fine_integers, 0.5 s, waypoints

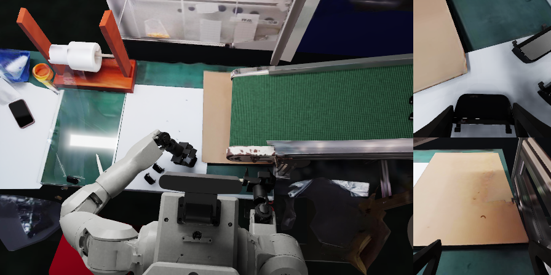R 355 -229 145, 92 4 -39, 3 -100 -4, 89. L 412 68 23, -21 -63 -74, -95 31 0, 58. Camera 16 -10 1423, 35 1 -94, 8 -100 2
35478,-22852,14505,-25760,-104,-17119,8902,41243,6822,2267,14618,-20162,5553,5796

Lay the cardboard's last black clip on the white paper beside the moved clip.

35379,-23037,14407,-25760,-104,-17119,8889,41184,6785,2325,14624,-20153,5529,8976
